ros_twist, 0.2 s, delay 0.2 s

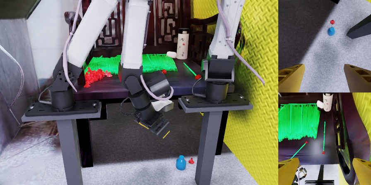R 274 -278 657, 50 -1 -87, -3 -100 -1, 94. L 67 -56 215, 24 -38 -90, -84 -54 1, 69. Camera -581 75 638, 92 -10 -39, -11 -99 0

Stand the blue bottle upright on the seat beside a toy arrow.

right_twist: {linear: {x: 0.000, y: 0.000, z: 0.000}, angular: {x: 0.00, y: 0.00, z: 0.00}}
right_gripper: {position: 0.094}
left_twist: {linear: {x: 0.000, y: -0.029, z: -0.130}, angular: {x: -0.04, y: 0.03, z: -0.14}}
left_gripper: {position: 0.070}
